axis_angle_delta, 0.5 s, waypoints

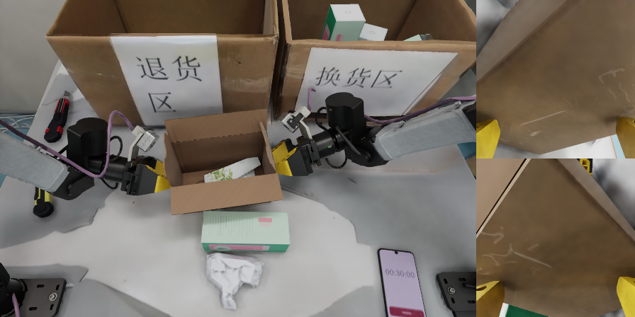R 260 -58 84, -30 94 -19, 70 8 -71, 80. L 227 178 74, -14 -97 -19, -62 -6 78, 84. Camera -71 31 631, 53 -1 -85, -1 -100 0

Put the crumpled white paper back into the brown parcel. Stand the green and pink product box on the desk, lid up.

right position: 0.1 -2.9 1.8; rotation: -0.82 -0.19 -0.54 2.3; gripper: 8.0
left position: 1.0 2.5 3.2; rotation: -0.07 -0.94 0.35 6.7; gripper: 8.4
